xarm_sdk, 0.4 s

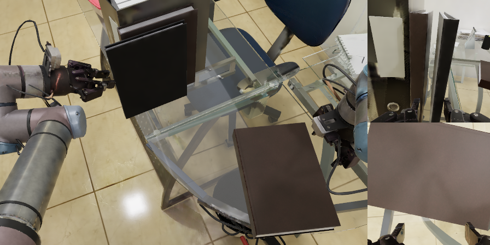R 412 -476 125, 0 0 -100, 100 -8 0, 87. L 792 -19 186, 8 -88 -48, -99 -12 6, 38. Camera 204 -3 871, 48 -19 -86, -38 -92 -1
right.set_servo_cartesian([411.7, -475.8, 124.5, 180.0, -0.2, 85.4])
right.set_gripper_position(846)
left.set_servo_cartesian([792.5, -18.8, 186.0, 172.9, -61.3, -76.6])
left.set_gripper_position(366)

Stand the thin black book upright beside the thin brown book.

right.set_servo_cartesian([411.7, -475.6, 124.4, 180.0, -0.2, 85.4])
right.set_gripper_position(848)
left.set_servo_cartesian([792.2, -11.5, 193.9, 173.0, -61.3, -76.7])
left.set_gripper_position(2)
